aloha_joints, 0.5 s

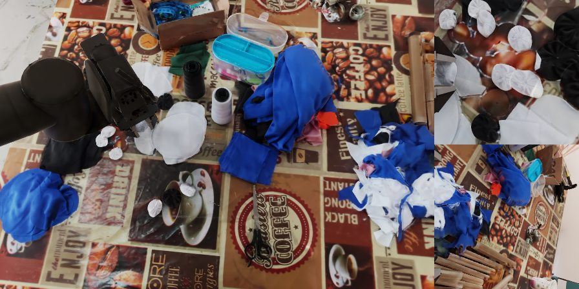R joints 23 -21 -63 -153 11 74 95, 252 -436 216, 73 31 -61, 38 -93 -1, 107. L joints 95 133 80 -103 168 -1 76, 444 158 43, 1 1 -100, 52 -85 0, 27. Camera 153 3 711, 35 -1 -94, -1 -100 0
[1.658, 2.329, 1.392, -1.804, 2.932, -0.010, 1.324, 0.25, 0.394, -0.373, -1.106, -2.667, 0.195, 1.296, 1.650, 1.00]

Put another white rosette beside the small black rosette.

[1.742, 2.373, 1.352, -2.270, 2.838, -0.562, 1.389, 0.16, 0.394, -0.373, -1.106, -2.667, 0.195, 1.296, 1.650, 1.00]
